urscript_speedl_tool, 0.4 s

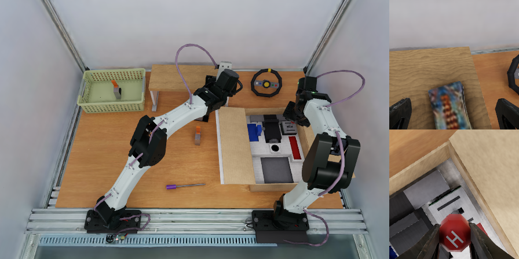R 400 836 535, 20 93 32, 85 0 -52, 26. L 109 771 688, 15 45 88, 99 -2 -15, 76. Camera 961, 0 86 50, 100 0 0

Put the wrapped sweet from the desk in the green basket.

speedl(in_tool([0.000, -0.001, 0.000, 0.09, 0.00, -0.23]), a=5) # right
rq_move(226) # right
speedl(in_tool([-0.016, 0.000, 0.028, 0.00, 0.01, 0.00]), a=5) # left
rq_move(46) # left
